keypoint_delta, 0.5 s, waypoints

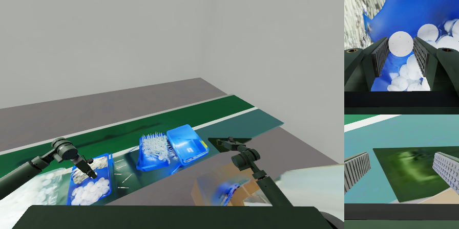R 412 735 565, -1 66 76, 100 4 -2, 85. L -532 778 320, 0 100 0, 83 0 -56, 36. Base. Camera 835, 0 63 78, 100 0 0

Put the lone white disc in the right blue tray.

R500500500 L653477562509497499538502511 B500500500
